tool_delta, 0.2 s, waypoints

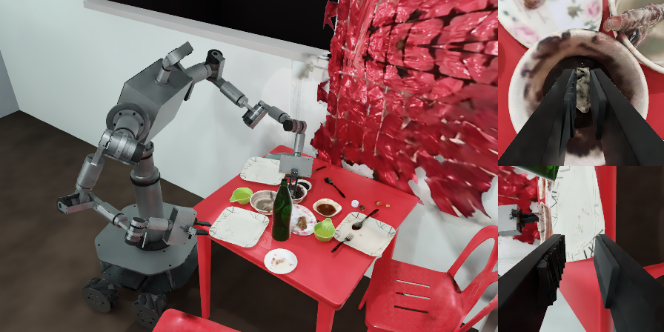R -174 1198 1308, 76 50 43, -34 85 -39, 27. L 194 1208 1565, -12 92 -38, -98 -4 21, 12. Camera 1259, 0 56 83, 100 0 0

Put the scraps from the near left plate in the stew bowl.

R498521504499503515499 L497500507499498499488
